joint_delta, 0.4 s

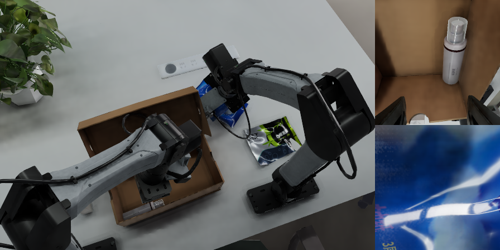R joints 16 92 52 -30 15 -100, 339 -240 60, 40 -16 -90, 86 41 31, 89. L joints -66 102 78 -86 -4 19, 107 73 115, -8 33 -94, -100 -7 6, 56. Camera -75 21 827, 40 -13 -91, -32 -95 0

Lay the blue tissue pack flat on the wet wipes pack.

R499523485547518503509 L496509506495492510501
